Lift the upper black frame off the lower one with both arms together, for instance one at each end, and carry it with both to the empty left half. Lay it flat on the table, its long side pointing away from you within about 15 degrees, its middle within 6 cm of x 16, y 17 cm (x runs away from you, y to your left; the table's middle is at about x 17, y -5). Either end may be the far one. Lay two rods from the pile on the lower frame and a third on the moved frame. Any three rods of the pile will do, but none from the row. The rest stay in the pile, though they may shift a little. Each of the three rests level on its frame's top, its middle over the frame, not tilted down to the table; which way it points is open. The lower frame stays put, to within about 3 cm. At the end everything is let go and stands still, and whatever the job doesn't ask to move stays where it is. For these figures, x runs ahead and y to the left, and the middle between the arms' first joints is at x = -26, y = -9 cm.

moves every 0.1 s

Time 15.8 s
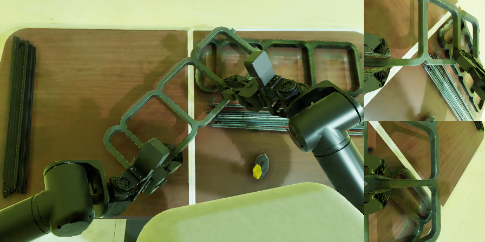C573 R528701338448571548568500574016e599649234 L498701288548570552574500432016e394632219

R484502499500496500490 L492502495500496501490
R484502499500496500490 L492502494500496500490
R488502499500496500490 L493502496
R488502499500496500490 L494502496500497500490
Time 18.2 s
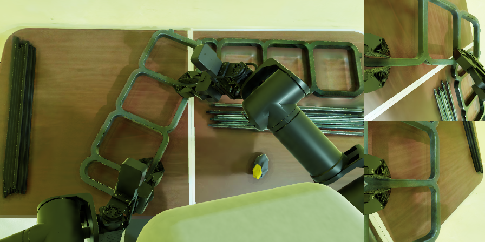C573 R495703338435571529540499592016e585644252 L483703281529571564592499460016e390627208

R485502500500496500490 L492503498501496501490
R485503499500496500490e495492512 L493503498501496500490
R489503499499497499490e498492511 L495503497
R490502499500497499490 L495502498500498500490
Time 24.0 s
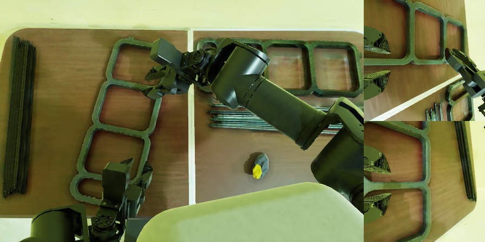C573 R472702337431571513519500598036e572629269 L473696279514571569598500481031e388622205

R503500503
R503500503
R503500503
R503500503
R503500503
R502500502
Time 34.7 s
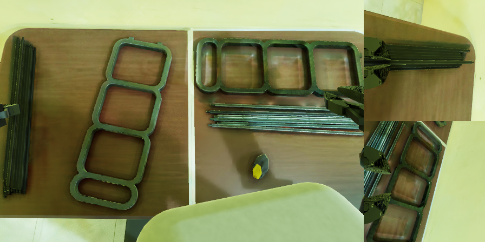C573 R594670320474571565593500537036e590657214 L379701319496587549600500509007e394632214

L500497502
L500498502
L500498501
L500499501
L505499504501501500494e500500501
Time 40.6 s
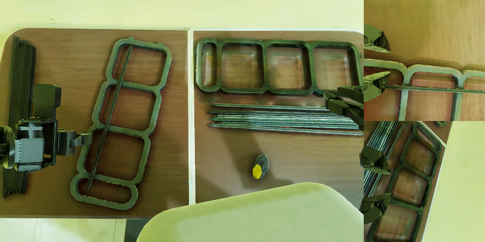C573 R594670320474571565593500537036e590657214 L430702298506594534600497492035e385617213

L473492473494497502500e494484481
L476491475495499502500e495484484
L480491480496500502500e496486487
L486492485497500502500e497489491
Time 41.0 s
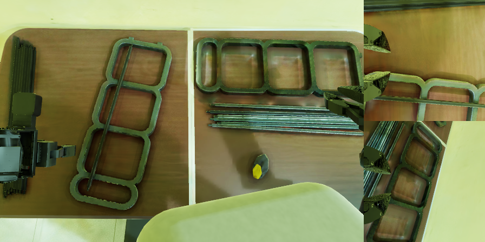C573 R594670320474571565593500537036e590657214 L420698288503596527600499494035e383611207

L492495492e498493495
L497498497e499497498
hold
hold
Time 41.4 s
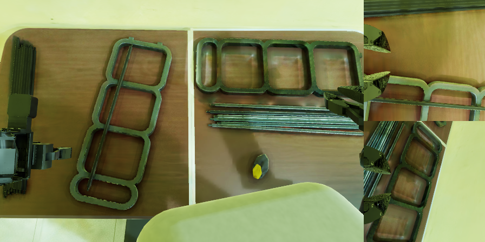C573 R594670320474571565593500537036e590657214 L418697286502597526600500494035e383610205

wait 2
L492505493498499500500e500499497
L471516474493497500500e501497486
L445526448487493500500e502493475
L430526428483490500500e503488468
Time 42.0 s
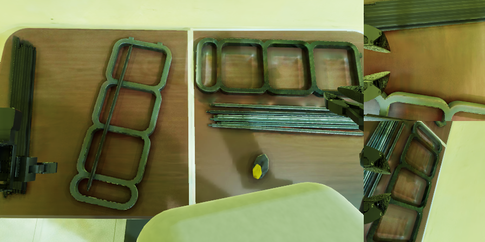C573 R594670320474571565593500537036e590657214 L404704272502599514600498499035e383608199

L433517424483489501500e503486470
L453507444488491501500e503489479
L479502475495496501500e501494490
L494500495
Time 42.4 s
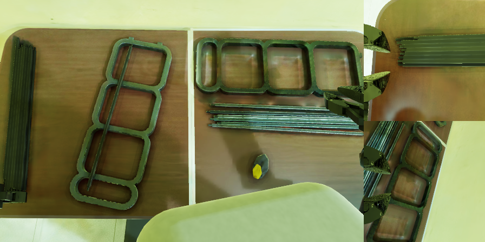C573 R594670320474571565593500537036e590657214 L388707254500600500600500508035e384604192

hold
hold
hold
L501506501
L502512503
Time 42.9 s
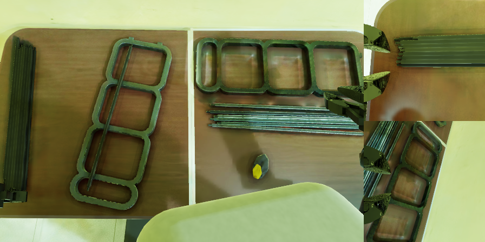C573 R594670320474571565593500537036e590657214 L388709254500600500600500508035e383604193

L503513501
L501507506
L499502511e494492515
L498500515e493490518
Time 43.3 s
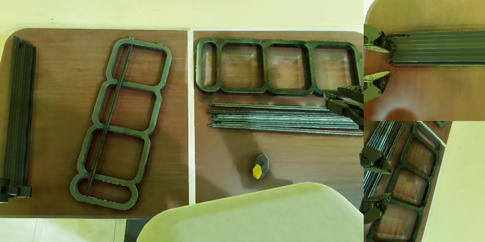C573 R594670320474571565593500537036e590657214 L389711258500600500600500508035e382603197

L498500512
L505501506
L511501502
L515501500
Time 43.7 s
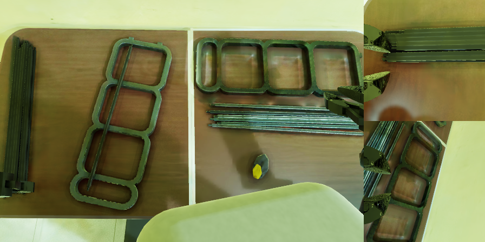C573 R594670320474571565593500537036e590657214 L391711260499600500600501508035e381602200

L511500500
L504494500
L501488500
L500485500
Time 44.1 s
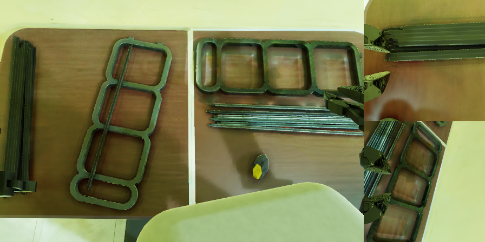C573 R594670320474571565593500537036e590657214 L393709261500600500600500508035e381602200

L500486500
L499488500
L499488500
L500487499
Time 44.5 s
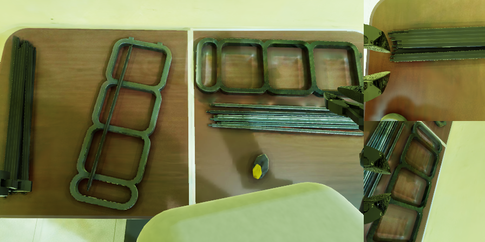C573 R594670320474571565593500537036e590657214 L392703260500600500600500508035e381601198

L500485500
L499485500e499490497
L499488500e498489498
L500494500
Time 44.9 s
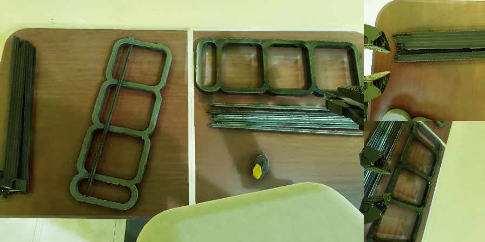C573 R594670320474571565593500537036e590657214 L392698260500600500600500508035e381598198

hold
hold
hold
L499501503501499500500e501502499
L495505512504498500500e501507499
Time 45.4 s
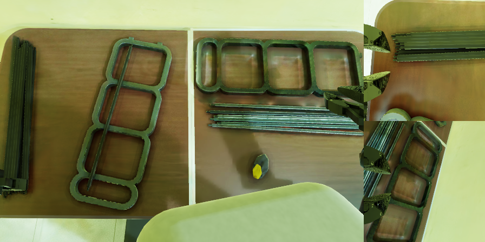C573 R594670320474571565593500537036e590657214 L392698262500600501600500508035e381599198

L490510524508496501500e503514500
L487514535511495501500e504520501
L486515545513495501500e505525505
L487515554514496501500e506528509
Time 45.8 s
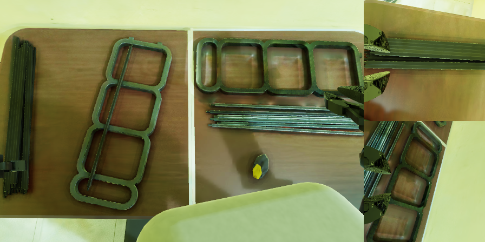C573 R594670320474571565593500537036e590657214 L386703278497598518599501514035e383607199

L490513560515497501500e507529513
L493509563516499501500e508528515
L496505562516501501500e508526517
L500501558514502501500e508523519
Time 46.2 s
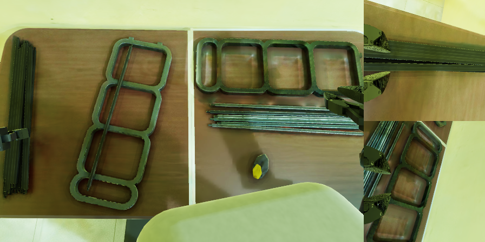C573 R594670320474571565593500537036e590657214 L382706304494592540599500514035e385617205

L503498551511502501500e507519519
L504497541509502501500e506514516
L503498525506502500500e504509510
L502501508e502504504
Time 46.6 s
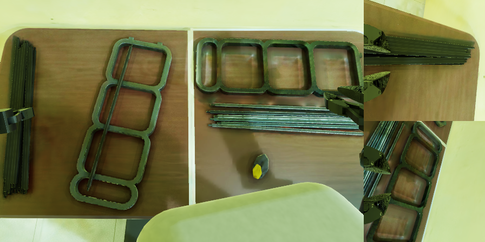C573 R594670320474571565593500537036e590657214 L383704318494586550599500511035e387622210

hold
hold
hold
hold
hold
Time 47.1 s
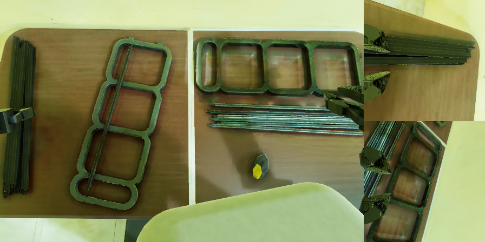C573 R594670320474571565593500537036e590657214 L383705318495586550599500511035e388622210

hold
hold
hold
L500502500500500500486
L500505499500500500486
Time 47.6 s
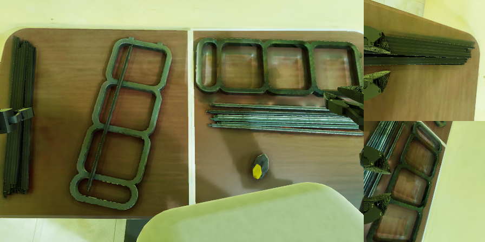C573 R594670320474571565593500537036e590657214 L383705318495586550599500511029e388622210

L500506498499499500489
L500505498499499500495
L500504499
L500504499
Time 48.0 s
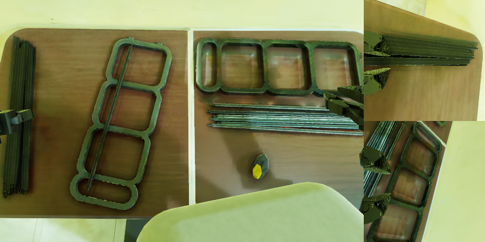C573 R594670320474571565593500537036e590657214 L383707317494587550599500512021e388623210

L500504498
L500504499
L500504499
L501504499
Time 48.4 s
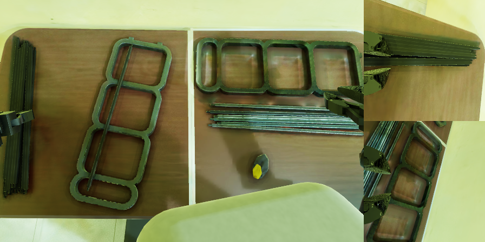C573 R594670320474571565593500537036e590657214 L383709317494587549599500512021e388624210

L501504500
L501504500
L501504500
L501504500
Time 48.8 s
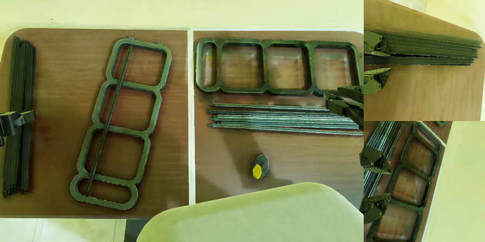C573 R594670320474571565593500537036e590657214 L384710317494587550599500512021e389624210

L500504499
L500503499
L499502498
L499501498
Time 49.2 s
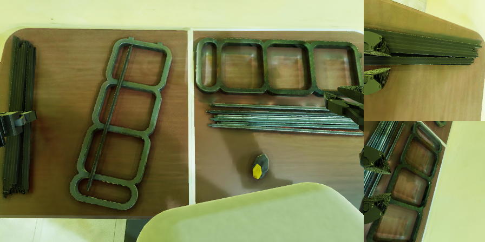C573 R594670320474571565593500537036e590657214 L384711317494587550599500512021e389624210

L499501499
L499501499
L499501499
L499501498
L499501498
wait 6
L500500500500500500479
L500500500500500500479
L501500500500500500486
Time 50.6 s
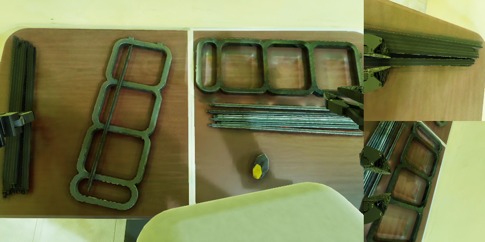C573 R594670320474571565593500537036e591657214 L383711317494587550599500512014e389624210

L501499500500500500486
L502493500500500500486
L502488501
L502483503
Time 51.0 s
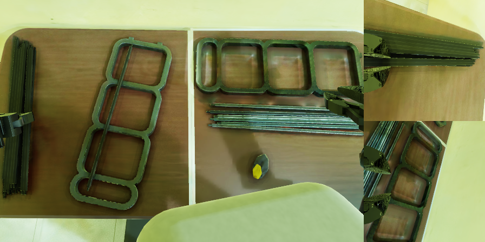C573 R594670320474571565593500537036e591657214 L384709316493587548599501513015e388624210

L501481505
L501480505
L501481504
L500481504
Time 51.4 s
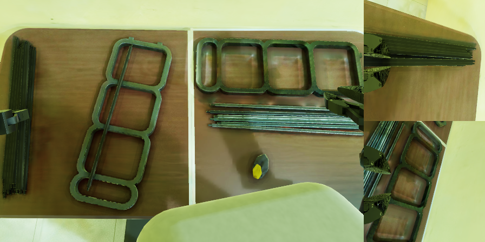C573 R594670320474571565593500537036e591657214 L383703316493587548599501513015e388622209

L501485504
L501490504
L502495504
L502496503
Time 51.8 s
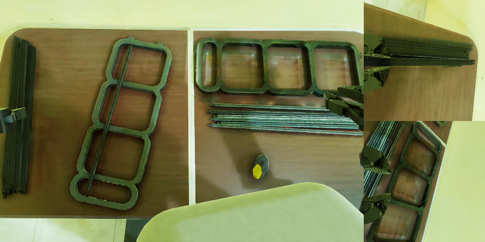C573 R594670320474571565593500537036e591657214 L383701316493587549599501513015e387622209

L502497503
L502497504
L502497504
L501496503
L501496504
L501496504
L502497504
L502497504
L502497503
L501496504
L501496504
L506497504501501499490e500501502
L520500507500502497490e503506506
L541503511499504495490e507514513
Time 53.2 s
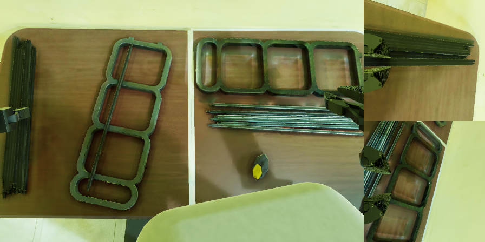C573 R594670320474571565593500537036e591657214 L386701316494588548599500512015e388623210

L561503515498507494490e512520520
L577499520499510494490e515523528
L589491525500513494490e518523535
L595482526501517496490e521520542
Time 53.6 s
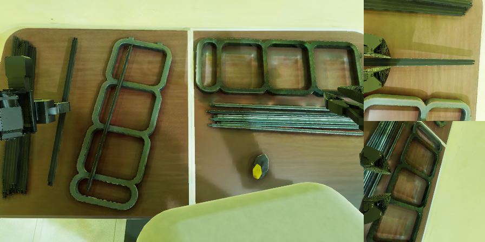C573 R594670320474571565593500537036e591657214 L413703321506590544600494500015e394631220

L595473527502520498490e522515547
L589466526504521500490e522509548
L579463523506520502490e521504545
L565465517506518503490e518499539
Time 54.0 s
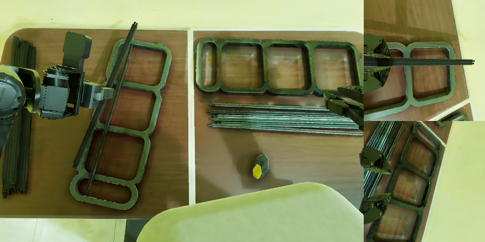C573 R594670320474571565593500537036e591657214 L451690330518588544595496469015e403636239

L549471512505515503490e514497531
L529480509504509502490e509497519
L513489505502504500490e503498508
L504495502
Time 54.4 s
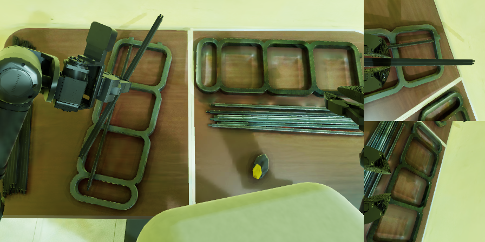C573 R594670320474571565593500537036e591657214 L461684333520587545591500459015e407635247

L502496501
L502497501
L501498501
L501498501
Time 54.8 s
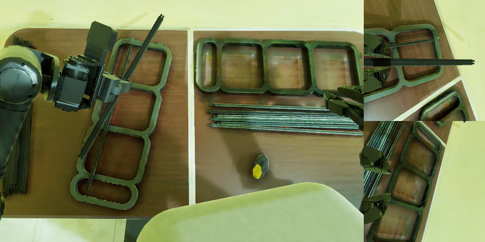C573 R594670320474571565593500537036e591657214 L461684332520587545591500459015e407635247

L501497501
L501497501
L501498501
L501498501
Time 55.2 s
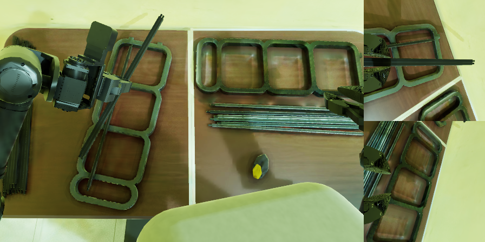C573 R594670320474571565593500537036e591657214 L461684332520587545591500459015e407635247

L501497501
L501497501
L501498501
L501498501
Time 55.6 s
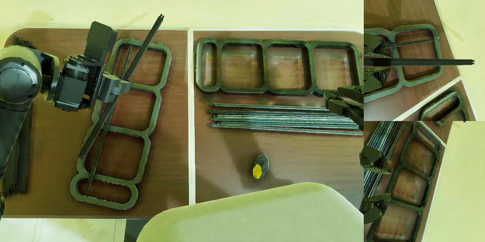C573 R594670320474571565593500537036e591657214 L461684332520587545591500459015e407635247

L506500503e502501502
L519505506499501497490e508502507
L538513510497503493490e517504515
L556519514496505491490e525505523
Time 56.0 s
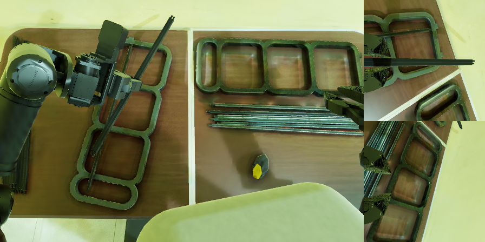C573 R594670320474571565593500537036e591657214 L471689335526587542590494457015e412636251

L571521515496507491490e533503529
L582521515496510492490e540500534
L587520514497512494490e545495537
L587516513500514497490e548490537
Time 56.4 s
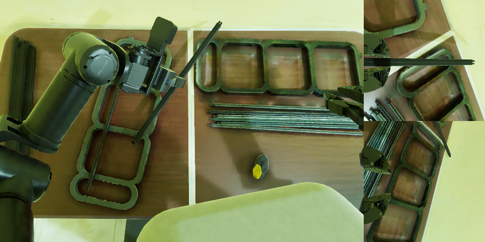C573 R594670320474571565593500537036e591657214 L503698341540586533582483445015e428636264

L581513511502517500490e549485535
L572510510504518503490e548480532
L559506512506517505490e545478527
L546502512507516506490e540478522
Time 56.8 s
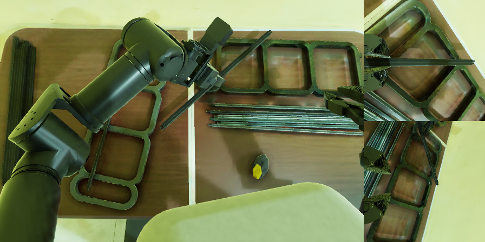C573 R594670320474571565593500537036e591657214 L530703345544586528566490426015e446629275

L533499512507514507490e533479516
L523497510506511506490e525483512
L513497507504506503490e515489507
L505498504e505495503
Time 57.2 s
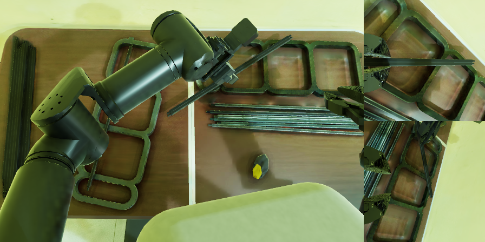C573 R594670320474571565593500537036e591657214 L538703348541587528557500418015e455624279

L500498503
L501497502
L502496502
L502496502
L502497502
L502497502
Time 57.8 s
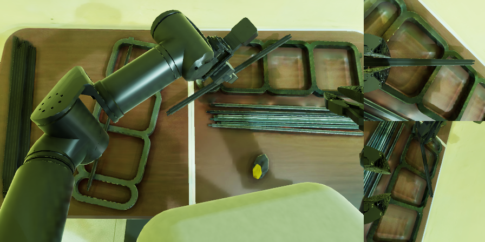C573 R594670320474571565593500537036e591657214 L538703348541587528557500418015e456623279

L501498501
L501498500
L501498500
L502498500
L501498500
L501498500
L501498500
L501498501
L501498501
L501498501
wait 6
L500502500
L500504500
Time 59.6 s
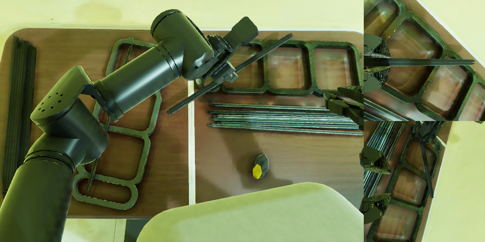C573 R594670320474571565593500537036e591657214 L539703349542586528557500418015e456623279

L499505500
L499506499
L500506498
L500507498
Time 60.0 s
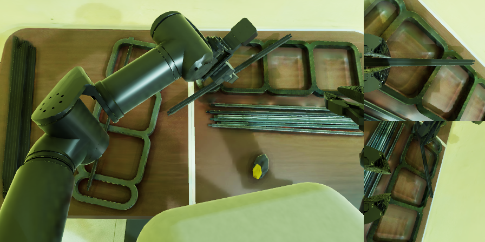C573 R594670320474571565593500537036e591657214 L538704349542586529557500418015e456623279

L500506499
L500506499e501497502
L500506499e501496502
L497506501
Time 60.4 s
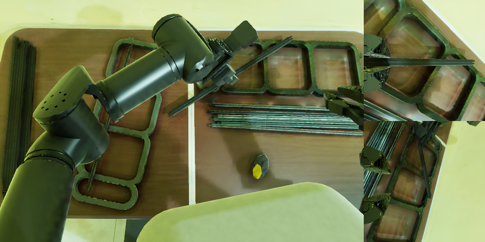C573 R594670320474571565593500537036e591657214 L539706348542586528556499417015e456623280

L496504501
L498502500
hold
hold
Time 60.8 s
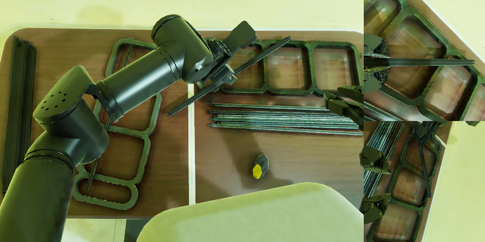C573 R594670320474571565593500537036e591657214 L539707348542586528557500418015e456623280

L500500500500500501522
L500500500500500501522
L500494500500500500519
L498489499500500500508
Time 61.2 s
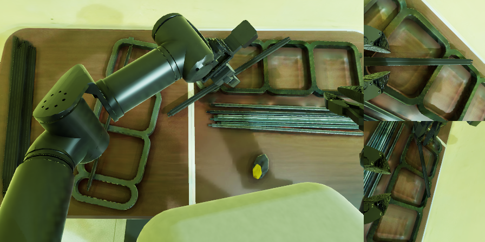C573 R594670320474571565593500537036e591657214 L539705348541587528557500418034e456622280

L499485500
L500485500
L500485500
L499485500
